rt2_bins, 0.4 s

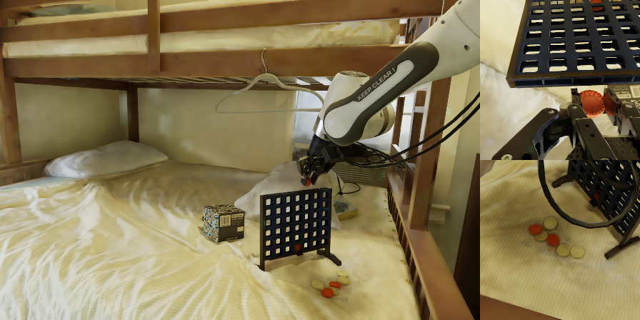R 680 -179 342, 41 -18 -89, 37 93 -2, 30. Camera 189 596 572, 71 -68 -19, -69 -72 4

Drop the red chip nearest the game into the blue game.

0 128 128 127 128 128 128 255
